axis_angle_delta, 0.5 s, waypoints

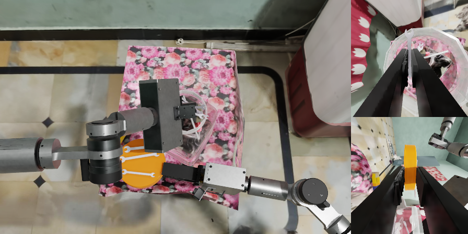R 340 -54 217, 17 98 -2, 1 2 100, 19. L 487 -101 234, 40 -47 -79, -91 -6 -42, 5. Camera 240 -89 917, 31 3 -95, 1 -100 -3

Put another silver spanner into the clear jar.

right gripper: 0.0
left position: 1.0 0.3 -3.0; rotation: 0.60 -0.11 -0.80 25.6; gripper: 0.2
